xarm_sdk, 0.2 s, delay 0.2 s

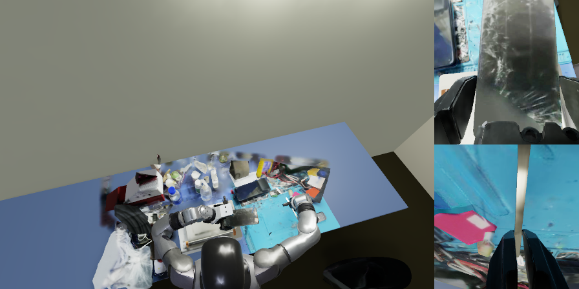R 285 -346 50, 25 1 -97, -26 96 -5, 7. L 217 -46 138, 3 -71 -70, -100 -4 -1, 72. Camera -87 11 1150, 56 -2 -82, -6 -100 -2
right.set_servo_cartesian([285.1, -346.4, 49.5, -176.8, 13.9, -164.0])
right.set_gripper_position(69)
left.set_servo_cartesian([216.7, -45.7, 138.1, -179.5, -45.5, -87.9])
left.set_gripper_position(754)

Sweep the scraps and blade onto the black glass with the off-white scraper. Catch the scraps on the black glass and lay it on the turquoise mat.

right.set_servo_cartesian([283.2, -356.9, 25.1, -176.2, 13.4, -163.9])
right.set_gripper_position(0)
left.set_servo_cartesian([216.3, -73.8, 137.9, -178.4, -45.1, -87.6])
left.set_gripper_position(624)
